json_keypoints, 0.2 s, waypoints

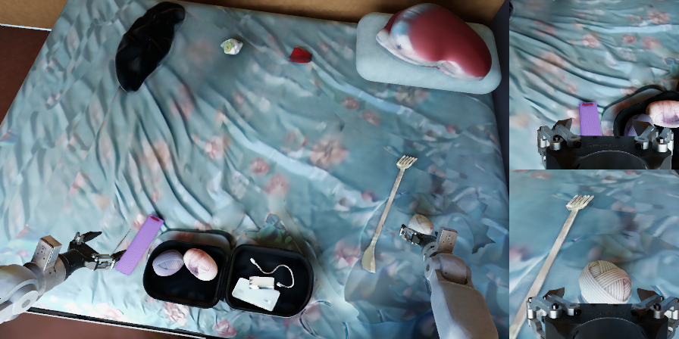R 636 -542 37, 67 -6 -74, -9 -100 -1, 103. L 399 343 227, 61 -28 -74, -42 -91 0, 87. Camera 141 -80 1251, 46 7 -89, 15 -99 0
{"right": {"points": [556.4, -535.5, 125.9, 642.1, -481.2, 37.1, 630.5, -603.3, 36.1]}, "left": {"points": [326.0, 376.2, 316.1, 376.3, 294.1, 226.7, 421.6, 391.3, 227.2]}}

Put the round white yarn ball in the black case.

{"right": {"points": [561.6, -541.2, 119.8, 647.8, -487.6, 30.9, 635.4, -610.4, 30.6]}, "left": {"points": [326.0, 376.3, 316.1, 376.2, 294.0, 226.6, 421.7, 391.4, 227.2]}}
